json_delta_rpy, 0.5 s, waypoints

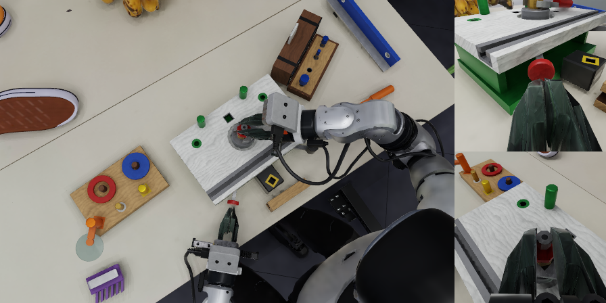R 312 -23 129, 61 66 -44, 74 -68 0, 12. L 210 78 56, 70 -71 -10, -71 -70 1, 0. Camera 164 128 771, 20 -15 -97, -59 -81 1

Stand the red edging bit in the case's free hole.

{"right": {"position": {"x": 1.6, "y": -1.6, "z": 45.1}, "rotation": {"roll": -0.5, "pitch": -0.2, "yaw": -0.2}, "grip": 0.00}, "left": {"position": {"x": -0.1, "y": 0.1, "z": 0.1}}}
